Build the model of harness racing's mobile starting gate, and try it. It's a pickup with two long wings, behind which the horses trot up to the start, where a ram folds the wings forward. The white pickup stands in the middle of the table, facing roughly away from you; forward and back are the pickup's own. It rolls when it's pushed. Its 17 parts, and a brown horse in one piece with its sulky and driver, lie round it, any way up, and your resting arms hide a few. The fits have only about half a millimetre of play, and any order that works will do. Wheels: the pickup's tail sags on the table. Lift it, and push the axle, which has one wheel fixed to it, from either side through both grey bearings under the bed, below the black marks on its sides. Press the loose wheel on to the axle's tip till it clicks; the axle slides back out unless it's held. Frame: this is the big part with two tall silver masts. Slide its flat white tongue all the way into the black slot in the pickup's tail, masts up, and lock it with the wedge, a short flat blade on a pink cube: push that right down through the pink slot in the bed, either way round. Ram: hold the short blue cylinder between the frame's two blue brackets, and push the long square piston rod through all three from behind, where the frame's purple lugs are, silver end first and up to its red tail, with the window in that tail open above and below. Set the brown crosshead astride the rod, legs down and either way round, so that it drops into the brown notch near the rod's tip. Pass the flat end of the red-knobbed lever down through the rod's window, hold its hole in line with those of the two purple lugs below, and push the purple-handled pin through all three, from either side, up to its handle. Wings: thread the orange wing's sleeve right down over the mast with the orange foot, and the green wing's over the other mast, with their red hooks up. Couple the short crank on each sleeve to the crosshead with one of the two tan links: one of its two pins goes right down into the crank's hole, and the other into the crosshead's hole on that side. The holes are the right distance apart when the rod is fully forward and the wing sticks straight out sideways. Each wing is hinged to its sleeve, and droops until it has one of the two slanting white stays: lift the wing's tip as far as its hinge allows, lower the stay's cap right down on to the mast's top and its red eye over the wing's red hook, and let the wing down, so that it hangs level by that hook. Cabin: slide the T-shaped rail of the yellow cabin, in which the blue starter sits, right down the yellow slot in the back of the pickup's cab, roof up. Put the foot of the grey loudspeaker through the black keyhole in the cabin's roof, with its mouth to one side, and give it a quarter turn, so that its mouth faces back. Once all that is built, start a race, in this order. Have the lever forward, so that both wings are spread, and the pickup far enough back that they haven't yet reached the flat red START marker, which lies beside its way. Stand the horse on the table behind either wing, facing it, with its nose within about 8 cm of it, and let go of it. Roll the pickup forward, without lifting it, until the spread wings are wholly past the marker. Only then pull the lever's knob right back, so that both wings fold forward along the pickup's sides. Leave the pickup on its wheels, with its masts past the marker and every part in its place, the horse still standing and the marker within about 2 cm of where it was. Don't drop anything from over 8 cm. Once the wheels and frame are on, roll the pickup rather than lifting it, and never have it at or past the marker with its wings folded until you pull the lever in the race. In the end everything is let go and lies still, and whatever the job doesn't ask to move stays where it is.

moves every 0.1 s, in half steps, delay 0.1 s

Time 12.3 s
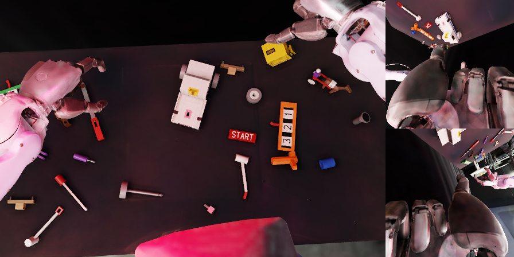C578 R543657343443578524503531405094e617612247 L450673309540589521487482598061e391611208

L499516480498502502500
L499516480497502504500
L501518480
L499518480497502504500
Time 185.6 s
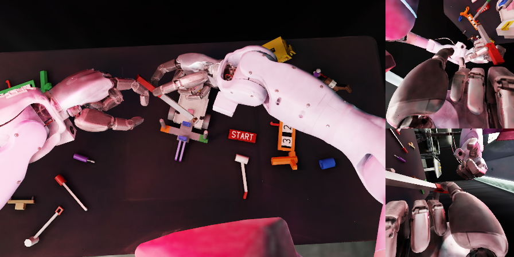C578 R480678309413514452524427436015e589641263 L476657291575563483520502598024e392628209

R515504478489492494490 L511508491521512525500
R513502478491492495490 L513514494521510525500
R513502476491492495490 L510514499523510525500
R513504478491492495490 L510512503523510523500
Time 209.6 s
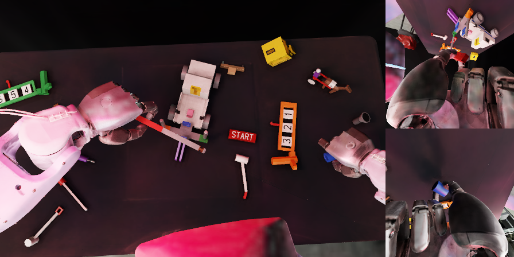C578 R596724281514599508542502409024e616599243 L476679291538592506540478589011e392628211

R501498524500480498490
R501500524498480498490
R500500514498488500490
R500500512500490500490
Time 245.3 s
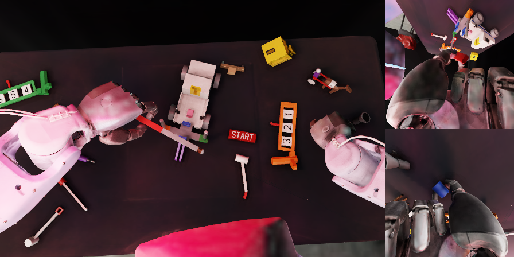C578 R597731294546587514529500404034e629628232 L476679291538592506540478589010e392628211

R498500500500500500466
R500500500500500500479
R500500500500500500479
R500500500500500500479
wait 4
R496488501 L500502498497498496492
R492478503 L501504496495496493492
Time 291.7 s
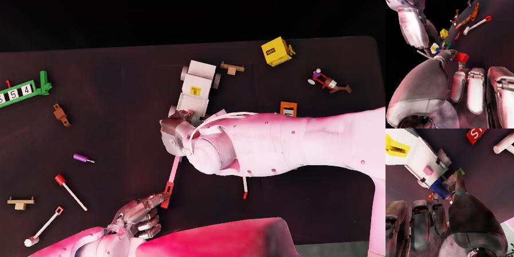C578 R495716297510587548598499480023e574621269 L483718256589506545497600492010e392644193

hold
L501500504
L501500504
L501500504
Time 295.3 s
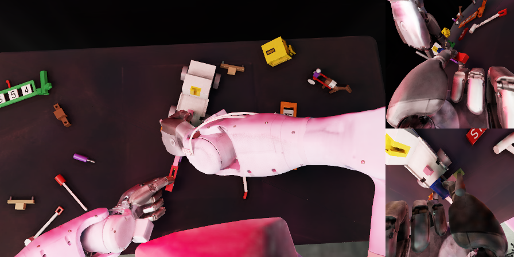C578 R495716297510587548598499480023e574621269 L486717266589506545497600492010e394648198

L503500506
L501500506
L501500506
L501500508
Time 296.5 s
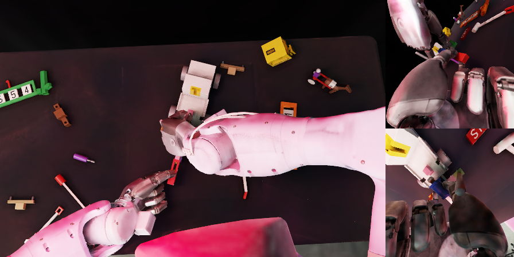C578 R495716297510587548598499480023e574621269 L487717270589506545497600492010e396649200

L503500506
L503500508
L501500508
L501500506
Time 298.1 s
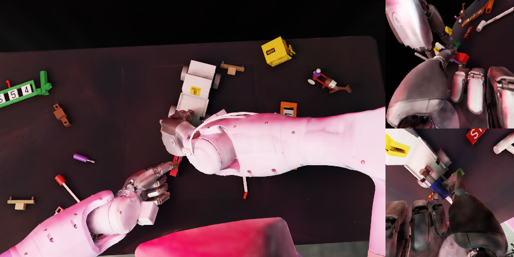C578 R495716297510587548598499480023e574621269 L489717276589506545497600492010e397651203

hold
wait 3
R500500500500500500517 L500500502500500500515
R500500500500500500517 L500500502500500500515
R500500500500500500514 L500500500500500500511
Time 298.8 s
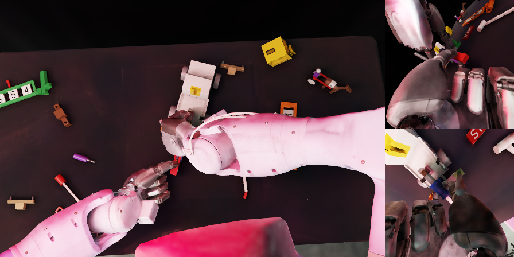C578 R495716297510587548598499480028e574621269 L489717276589506545497600492014e397651203

hold
hold
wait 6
R497490494 L498500502
R496480487 L494500503
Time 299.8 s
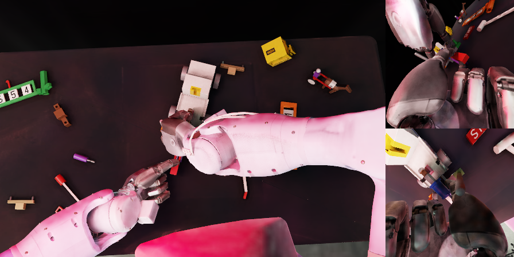C578 R495716296510587548598499481035e574620269 L489717276589506545497600492020e397651203

R498476488 L491500505
R498476488 L491500505
R498476488 L493498505
R498476488 L493498505
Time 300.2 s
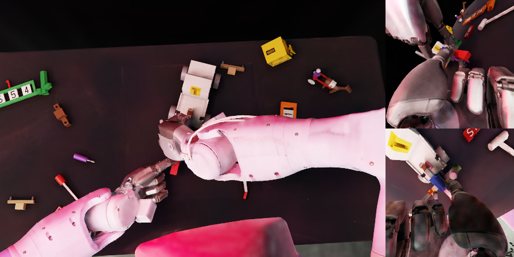C578 R494711293510587548598499481035e575618269 L487717277589506545497600492020e397651203

R497478490 L494500503
R499488496 L485500508
L478500511502500502500
L474498513504502503500
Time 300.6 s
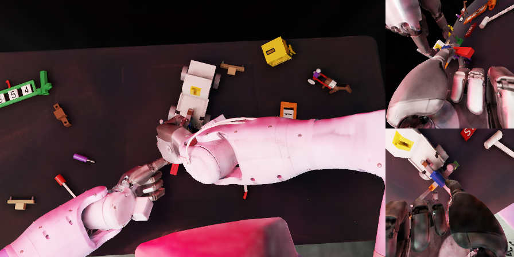C578 R493708291510587548598499481035e576616269 L485717278589506545497600492020e397650203

L474498511504506503500
L475500507507510505500
L473500504509512507500
L472502500513516510500
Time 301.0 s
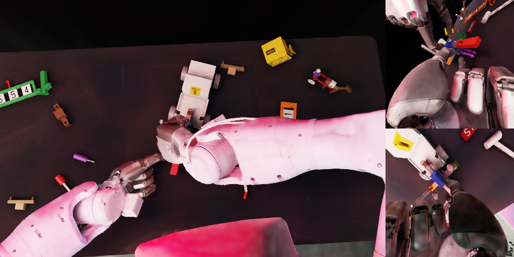C578 R493708292510587548598499481035e576616269 L480717280591507541494600497020e395647203

L472502496517520512500
L473500494517522512500
L473500494518522513500
L473502492518522515500
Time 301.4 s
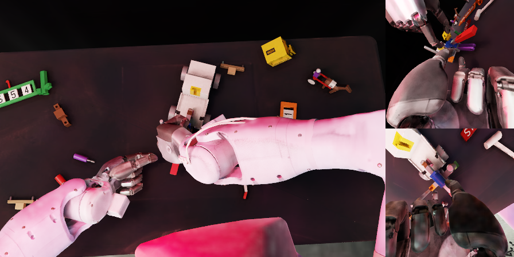C578 R493708292510587548598499481035e576616269 L474717279596511528486598511020e394644202

L475500493518522515500
L474500495518524513500
L473500494518524513500
L473500492518522515500
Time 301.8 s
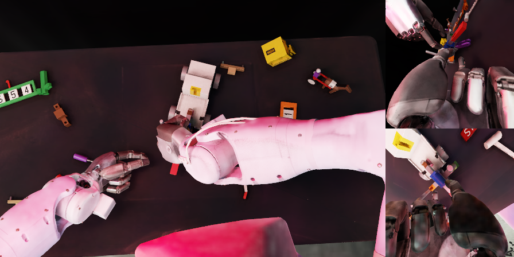C578 R493708292510587548598499481035e576616269 L469717277598518512479594527020e393641201

L473500492518522515500
L473500494518524513500
L474500495518524513500
L475500493518522513500
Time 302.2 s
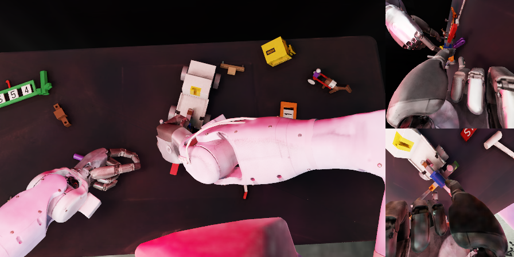C578 R493708292510587548598499481035e576616269 L464718275596527498476587544020e392639201

L473500492518522513500
L473500494518524515500
L474500495518524515500
L475500493518522513500
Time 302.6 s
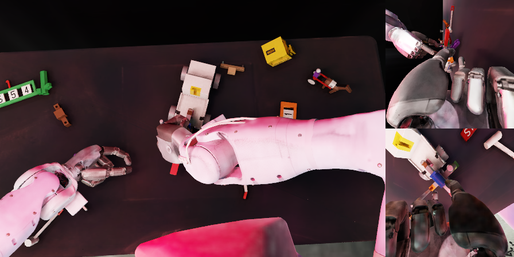C578 R493708292510587548598499481035e576616269 L459718273591538486477577559020e391637200

L475500493518522513500
L473500492518524513500
L473500492518524513500
L475502493518522515500
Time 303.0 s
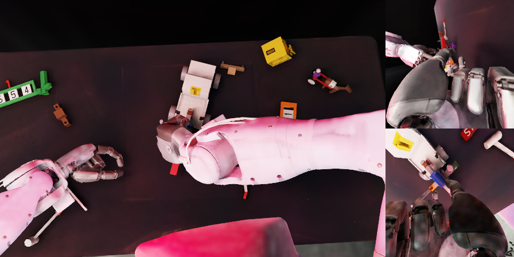C578 R493708292510587548598499481035e576616269 L453718270584549477482565573020e391636200

L475502493518522515500
L473500494518524513500
L473500494517524512500
L475500493517522512500
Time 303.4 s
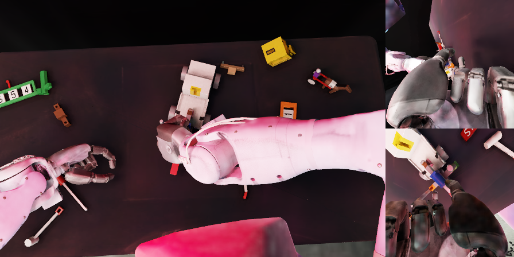C578 R493708292510587548598499481035e576616269 L448719268573561471489553584020e390634200

L475500493518522513500
L473500492518524515500
L473500492518524515500
L474500495518522513500
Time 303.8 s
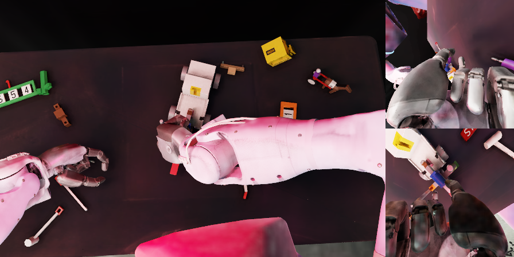C578 R493708292510587548598499481035e576616269 L442719266561572467500541591020e390633199

L474500495518522513500
L475500493518524513500
L473500492518524513500
L473500492518522515500
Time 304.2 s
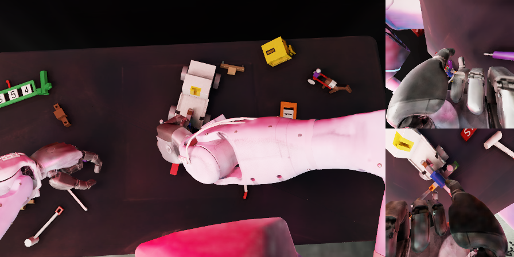C578 R493708292510587548598499481035e576616269 L436720264548582469514528595020e389631198

L475500493518522515500
L475500493518524513500
L473500492518524513500
L473500492518522513500
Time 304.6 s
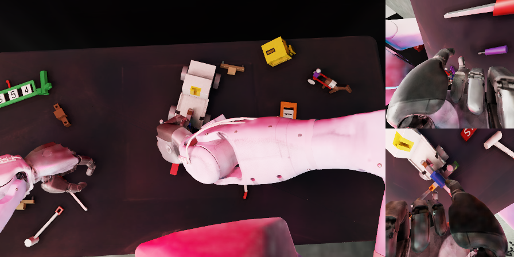C578 R493708292510587548598499481035e576616269 L431720263534590474528517594020e389629196

L475500493518522513500
L475500493518524515500
L475500493516522514500
L484500496509512507500
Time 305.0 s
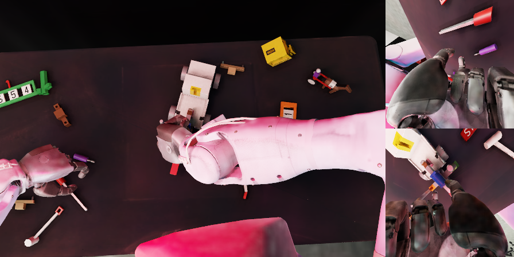C578 R493708292510587548598499481035e576616269 L425721261520596482543508590020e388628193

L486500496509512505500
L483500494513518510500
L483500494511516510500
L484500496511512508500
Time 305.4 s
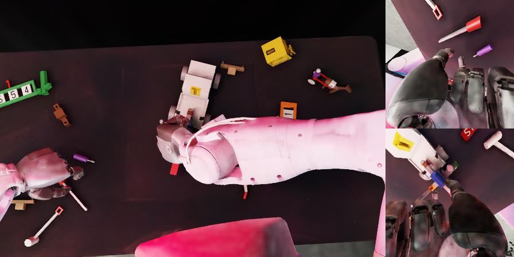C578 R493708292510587548598499481035e576616269 L421721260512599488552504585020e388627192

L486502496511512508500
L486502496509512507500
L488500496507510505500
L488502496507510505500
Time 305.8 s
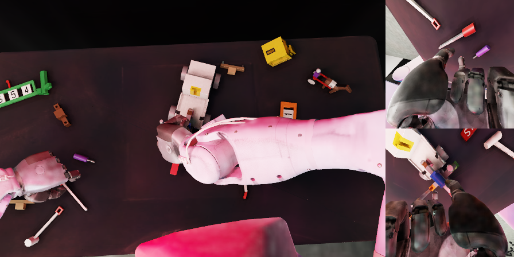C578 R493708292510587548598499481035e576616269 L418722259507600495559500581020e388626190

L490502497507510505500
L490502497505508505500
L492504497505506505500
L492504497504506503500
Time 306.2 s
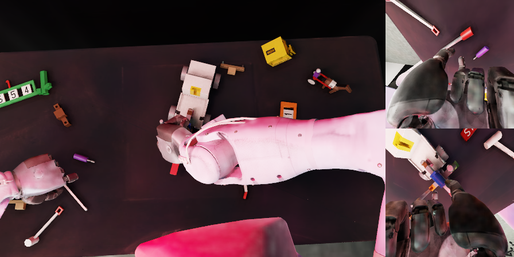C578 R493708292510587548598499481035e576616269 L416722259503600500564499577020e388625189

L492502497504506503500
L494500499504504503500
L496504499502504502500
L496506499502504502500
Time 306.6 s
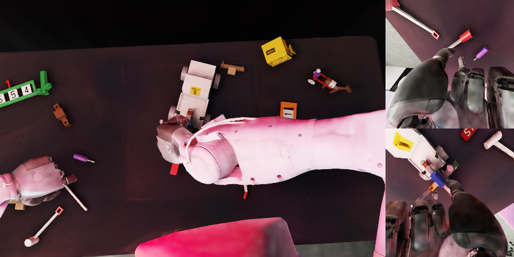C578 R493708292510587548598499481035e576616269 L415723258501600502567498574020e387625189

L498506498504504503500
L496506497
L496506499502502502500e501492508
L496506499502504502500e501492510
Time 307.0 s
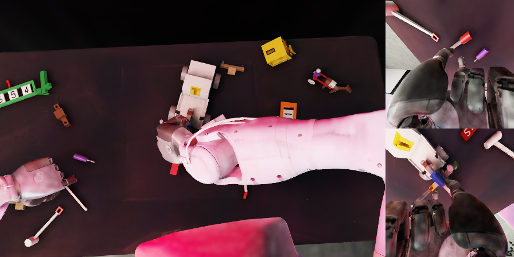C578 R493708292510587548598499481035e576616269 L414724258500600503569498573020e388625189

L496502503
L496506499504502503500
L498504502
hold
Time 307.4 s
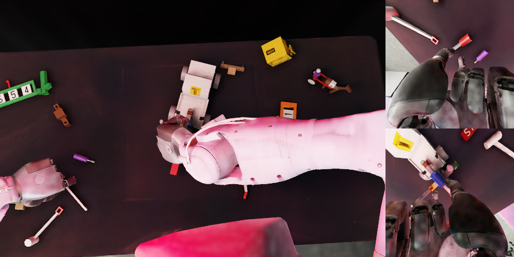C578 R493708292510587548598499480035e576616269 L413725258498600506570497571020e388624190

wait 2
L500502500
L500506500
L500508498
L500508500
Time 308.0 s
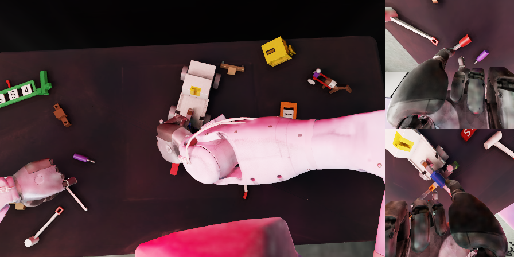C578 R494708292510587548598499480035e576616269 L413726258498600506570497571020e388624191

L500506500
L500506500
L500506500
L500508500
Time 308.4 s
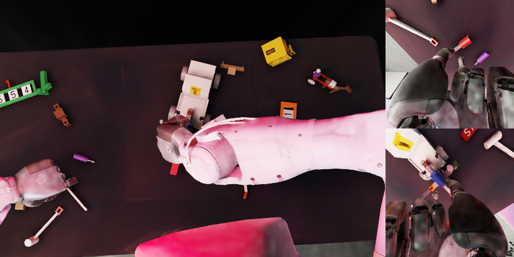C578 R494708292510587548598499480035e576616269 L413727258498600506570497571020e388625191

L500508500
L500506500
L500506500e500492512
L500506500e500492514
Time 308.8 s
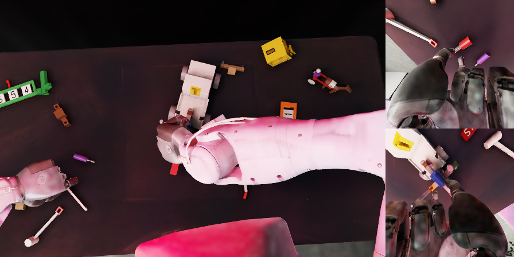C578 R494708292510587548598499480035e576616269 L413729257498600505570497571020e388625192

L499504504502500498500
L500506500
L500506500
L500506500
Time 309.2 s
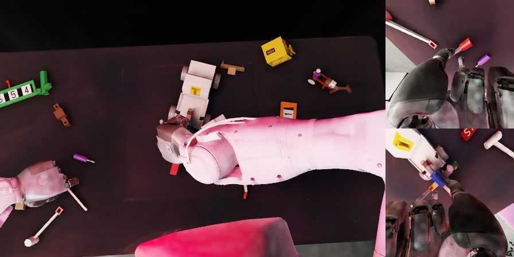C578 R494708292510587548598499480035e576616269 L413730258499600506570496571020e388624194

L500506500
L500508500
L500508500
L500506500e502492516
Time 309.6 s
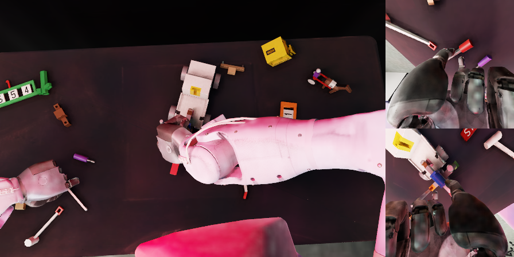C578 R494708292510587548598499480035e576616269 L413732258499600506570496571020e388625196

L500506500e502490518
L499504504
L500506502
L500506502
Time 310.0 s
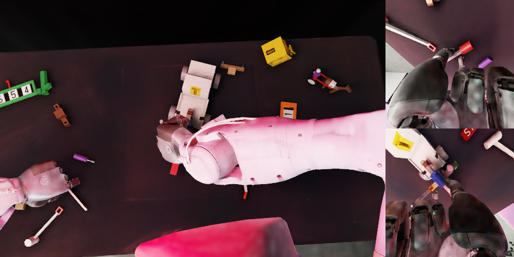C578 R494708292510587548598499480035e576616269 L413733258499600506570496571020e388624198

L500506500
L500504500502500500492
L500504500502500500492
L500504498e504490519
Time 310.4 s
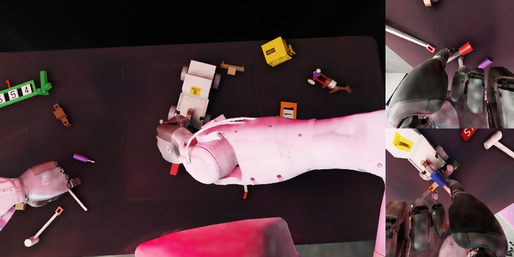C578 R494708292510587548598499480035e576616269 L413734258499600507570496571016e389624199

L500504500e503488521
L499500506
L500504500
hold
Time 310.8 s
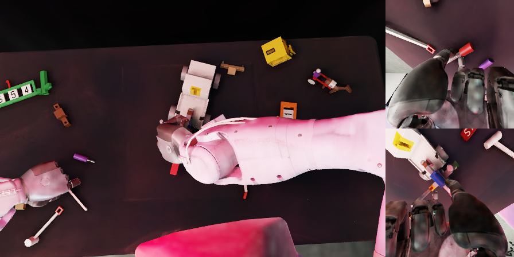C578 R494708292510587548598499480035e576616269 L413735258499600507570496571014e389623201

L500504500
Le502494514
Le502494512
L500500500
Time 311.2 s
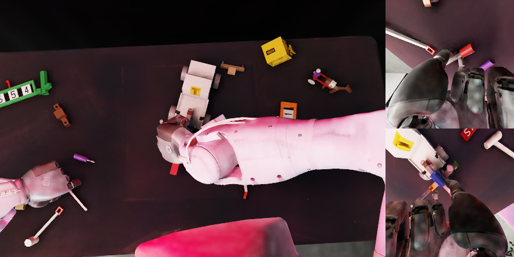C578 R494708292510587548598499480035e576616269 L413735258499600507570496571014e389622203

hold
hold
hold
L500500500500500500487
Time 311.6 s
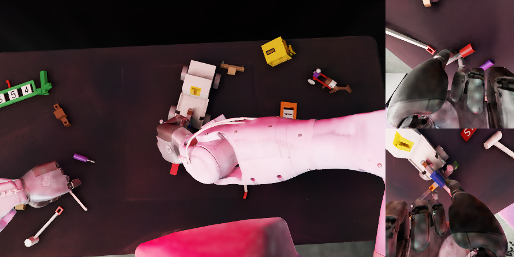C578 R494708292510587548598499480035e576616269 L413735258499600507570496571014e389622203

L500500500500500500487
hold
hold
hold
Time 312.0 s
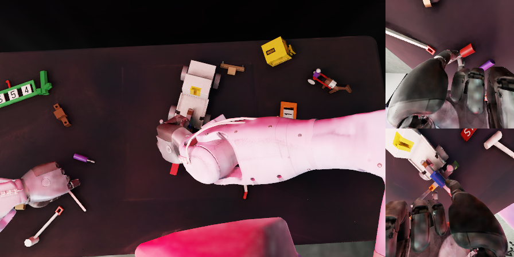C578 R494708292510587548598499480035e577615268 L413735257499600507570496571004e389622202

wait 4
R499464508494500515500 L505468507501492494498
R496430518488502529500 L511434512504484488498
R498442518491504525500 L509452509504484488498
R499466510494502517500 L507480507503486490498
R497474508494500515500 L507490507501488490498
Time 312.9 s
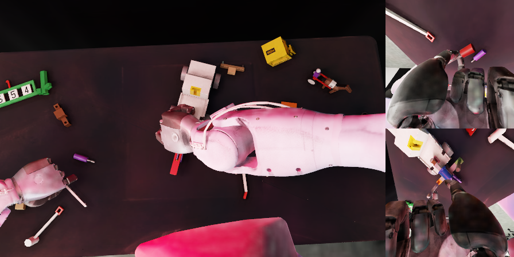C578 R493697294497590543597514479035e585613267 L415726260505599509562489578004e388620195

R497474510496502516500 L507490509501488490498
R497480508496502512500 L505492505501490492498
R496482512493502521500 L511488510504482486498
R496480518490504531500 L518484517507474481498
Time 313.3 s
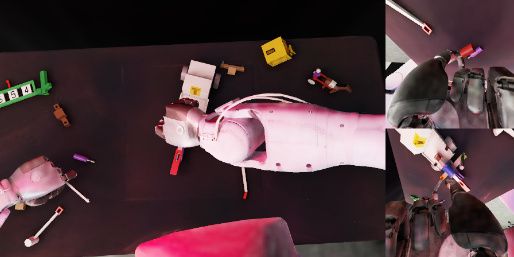C578 R492692296486591539594524477035e590614265 L417724262512599512553484583004e388620194

R497490520492506531500 L518484517505474480498
R496496518494506529500 L516486514503476480498
R496500514495506522500 L511490510502482486498
R496500514495506522500 L511490510502482486498
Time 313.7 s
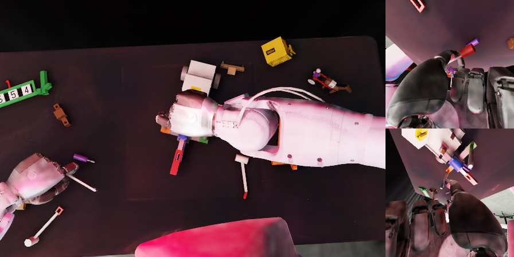C578 R492691300468588535586543472035e596619263 L421721265523596518534474590004e387621192

R494498517494506527500 L514486514502478482498
R496498514497506520500 L511490510502484486498
R496494514497506520500 L511490510500484486498
R496490518497508526500 L514486514500478482498
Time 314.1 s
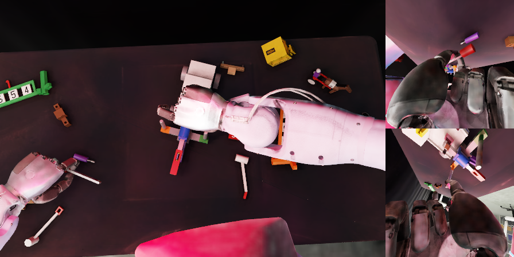C578 R491690303455583535576555467035e598624262 L424718268531592523518470594004e387621191

R498494514497506520500 L511490510502482486498
R496490514500506518500 L511490508500484488498
R494484517501508522500 L513488512500482484498
R494484515501508522500 L513490512500482486498
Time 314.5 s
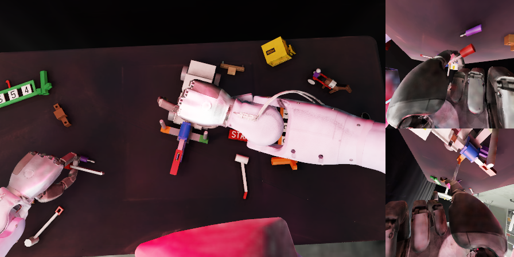C578 R490688307444575536564567462035e599628261 L427715271538588529501469595004e387622190

R492488515500508518500 L515488512500482484498
R490492517500508516500 L516486514499478480498
R490494513500504512500 L513490510498484486498
R488502511501502508500 L513490510498484486498
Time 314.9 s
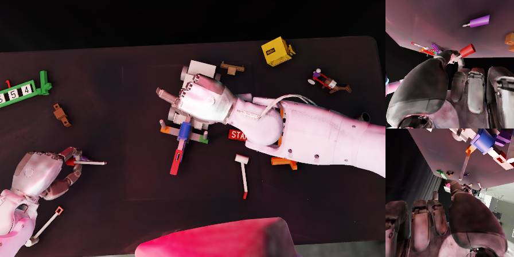C578 R488686310437567540553574459035e598632261 L430712274544583534484470594004e387622191

R486506512501502506500 L514486514498478482498
R489506507 L513490510498484486498
R487508506 L513490510498484486498
R485512510500502502500 L514486514496480481498
